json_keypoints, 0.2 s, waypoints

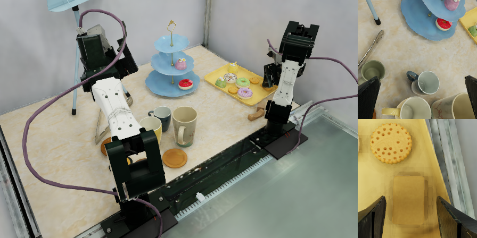R 222 -532 36, 80 -16 -58, -19 -98 1, 52. L 295 160 320, 73 -62 -29, -50 -77 40, 89. Camera -439 467 797, 61 -44 -66, -59 -81 0
{"right": {"points": [125.9, -512.5, 104.8, 229.0, -496.3, 35.4, 215.3, -567.3, 36.1]}, "left": {"points": [207.1, 234.7, 354.4, 267.5, 118.2, 341.9, 321.6, 202.3, 297.7]}}

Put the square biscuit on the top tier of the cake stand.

{"right": {"points": [126.5, -510.8, 91.9, 229.4, -493.9, 22.4, 215.6, -564.8, 22.2]}, "left": {"points": [207.1, 234.7, 354.5, 267.5, 118.1, 342.0, 321.7, 202.3, 297.9]}}
